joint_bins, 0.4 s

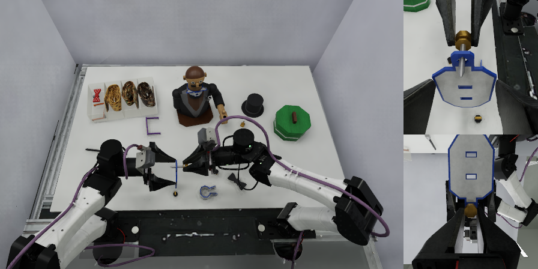R joints 49 69 39 20 -43 -7, 152 39 218, -4 99 -13, -100 -4 1, 17. L joints -22 45 18 16 65 10, 149 83 176, 4 -100 -9, -100 -4 1, 73. Camera -170 17 962, 50 -3 -87, -2 -100 3

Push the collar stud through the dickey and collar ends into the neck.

131 132 130 130 131 129 0 128 128 128 128 128 128 92
